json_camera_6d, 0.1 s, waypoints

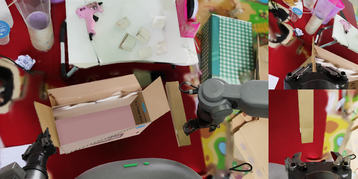R 239 161 977, 5 48 87, 99 -16 3, 82. L -267 124 797, -12 -48 87, 88 -45 -13, 8. Camera 1079, 22 -34 -91
{"right": {"position": [0.239, 0.161, 0.977], "rotation": [-0.153, -0.861, 0.486, 0.987, -0.159, 0.029], "gripper": 0.082}, "left": {"position": [-0.267, 0.124, 0.797], "rotation": [-0.457, -0.751, -0.476, 0.882, -0.453, -0.132], "gripper": 0.008}}

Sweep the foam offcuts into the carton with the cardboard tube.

{"right": {"position": [0.229, 0.175, 1.009], "rotation": [-0.155, -0.870, 0.467, 0.988, -0.149, 0.051], "gripper": 0.084}, "left": {"position": [-0.267, 0.124, 0.797], "rotation": [-0.460, -0.751, -0.474, 0.879, -0.460, -0.124], "gripper": 0.001}}
